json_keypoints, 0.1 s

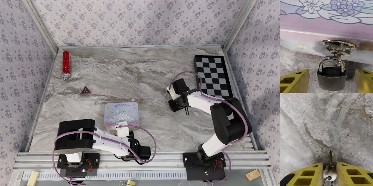R 293 -190 11, 29 12 -95, 42 -91 1, 15. L 125 98 22, 71 21 -68, 23 -97 -6, 53. Camera -175 0 952, 51 1 -86, 0 -100 -1
{"right": {"points": [257.7, -204.4, 124.8, 285.7, -173.8, 10.8, 300.3, -205.9, 11.3]}, "left": {"points": [40.7, 73.2, 103.5, 134.0, 62.7, 20.3, 116.9, 133.6, 24.3]}}

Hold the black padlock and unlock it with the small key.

{"right": {"points": [260.5, -202.6, 125.4, 284.8, -159.8, 12.1, 309.0, -212.9, 12.3]}, "left": {"points": [39.4, 74.9, 102.9, 131.9, 61.4, 19.1, 115.8, 133.3, 22.1]}}
